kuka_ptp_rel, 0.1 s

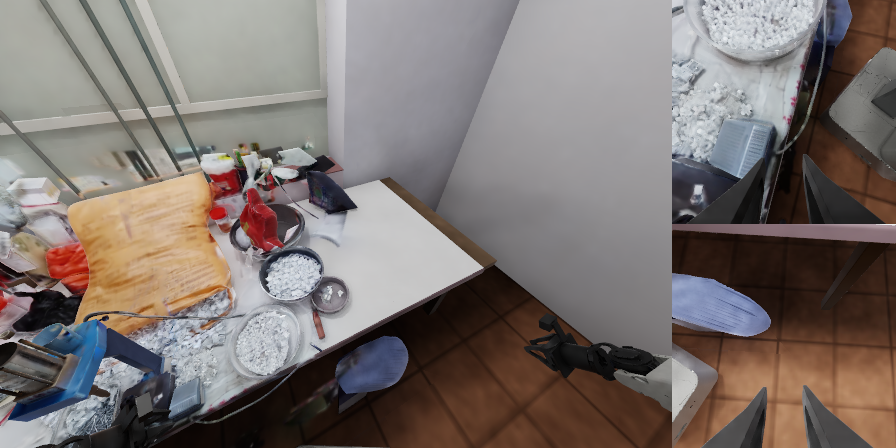R joints 13 -92 38 98 -67 -5 12, 400 -533 110, 47 27 -84, 50 -86 1, 30. L joints -41 14 43 -109 -15 5 79, 208 490 111, 42 -45 -79, -73 -69 0, 31. Torso joints -304. Base. Camera 159 58 833, 74 2 -67, 2 -100 -1

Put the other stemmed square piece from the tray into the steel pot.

R: GRIP(30.1)
L: PTP_REL {A1 -0.24, A2 -0.20, A3 1.30, A4 0.30, A5 0.53, A6 -0.43, A7 -0.02}
L: GRIP(32.4)
